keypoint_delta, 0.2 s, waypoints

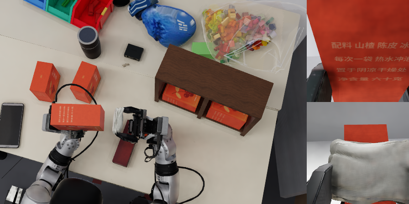R -82 1036 263, -65 -76 0, 9 -7 99, 56. L -182 1057 271, 32 -94 -11, -3 11 -99, 49. Camera 1392, 0 96 29, 100 0 0

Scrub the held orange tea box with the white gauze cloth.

R497498499503499535495504457 L505499498503497540502506455
